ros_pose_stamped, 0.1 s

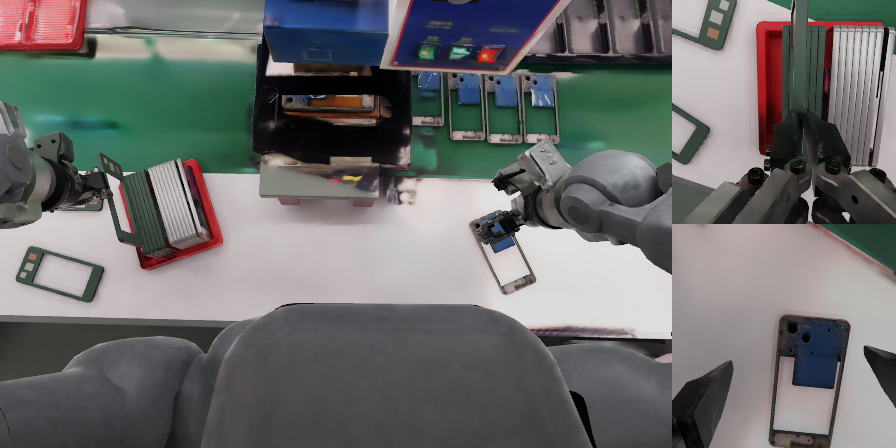R 267 -270 98, 8 8 -99, 59 -80 -2, 87. L 275 411 183, 17 7 -98, 35 -94 0, 6. Camera 110 24 880, 18 0 -98, 2 -100 0
right_pose: {position: {x: 0.2668, y: -0.2702, z: 0.0983}, orientation: {x: -0.949, y: -0.311, z: -0.049, w: 0.026}}
right_gripper: {position: 0.0875}
left_pose: {position: {x: 0.2752, y: 0.4109, z: 0.1831}, orientation: {x: -0.979, y: -0.179, z: -0.092, w: 0.019}}
left_gripper: {position: 0.0064}

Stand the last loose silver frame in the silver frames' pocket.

right_pose: {position: {x: 0.2545, y: -0.2977, z: 0.0748}, orientation: {x: -0.972, y: -0.230, z: -0.049, w: 0.015}}
right_gripper: {position: 0.0882}
left_pose: {position: {x: 0.2762, y: 0.4098, z: 0.1836}, orientation: {x: -0.979, y: -0.179, z: -0.093, w: 0.017}}
left_gripper: {position: 0.0000}
